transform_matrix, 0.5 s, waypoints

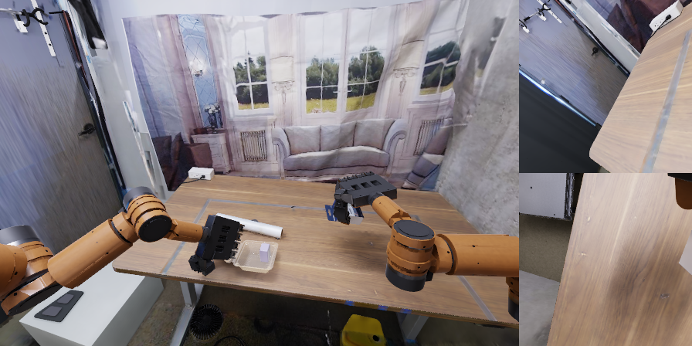R 717 -310 195, 0 -1 -100, -82 57 0, 57, tips -86 -67 154, -125 -147 142, -98 -161 139, -37 -90 42, -19 -109 35. L 671 191 86, 47 75 -46, 81 -58 -12, 0, tips -103 86 136, -85 95 130, -43 76 98, -37 91 42, -18 109 35. Base. Camera 87 -1 695, 88 0 -47, 0 -100 1
right matrix: -0.568 -0.823 -0.003 0.717 -0.823 0.568 -0.006 -0.310 0.007 -0.001 -1.000 0.195; gripper: 0.057; thumb: -0.086 -0.067 0.154; index: -0.125 -0.147 0.142; middle: -0.098 -0.161 0.139; ring: -0.037 -0.090 0.042; little: -0.019 -0.109 0.035
left matrix: 0.359 0.806 0.471 0.671 0.311 -0.579 0.754 0.191 0.880 -0.124 -0.458 0.086; gripper: 0.000; thumb: -0.103 0.086 0.136; index: -0.085 0.095 0.130; middle: -0.043 0.076 0.098; ring: -0.037 0.091 0.042; little: -0.018 0.109 0.035
base: 0.000 0.000 0.000

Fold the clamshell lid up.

right matrix: -0.568 -0.823 -0.003 0.717 -0.823 0.569 -0.007 -0.310 0.007 -0.001 -1.000 0.195; gripper: 0.054; thumb: -0.086 -0.066 0.154; index: -0.125 -0.146 0.142; middle: -0.098 -0.162 0.138; ring: -0.037 -0.091 0.043
left matrix: 0.200 0.816 0.542 0.673 -0.198 -0.508 0.838 0.166 0.960 -0.275 0.060 0.132; thumb: -0.102 0.086 0.135; middle: -0.043 0.076 0.097; little: -0.018 0.109 0.034
